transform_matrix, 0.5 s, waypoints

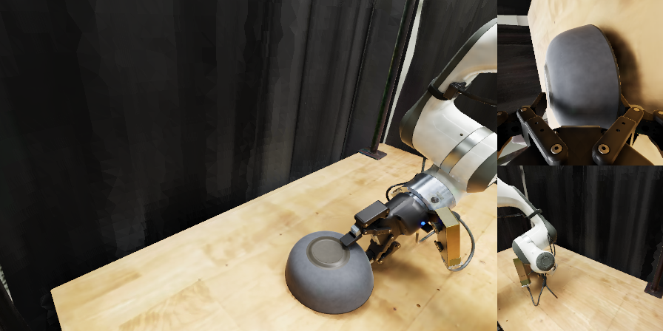R 501 147 58, 19 82 -53, -12 -52 -85, 87. Camera 267 573 484, 71 -52 -47, -57 -82 5
matrix: 0.974 -0.123 0.191 0.501 -0.227 -0.520 0.823 0.147 -0.002 -0.845 -0.535 0.058; gripper: 0.087

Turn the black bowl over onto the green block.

matrix: 0.977 -0.113 0.182 0.497 -0.214 -0.536 0.817 0.123 0.005 -0.837 -0.548 0.054; gripper: 0.088
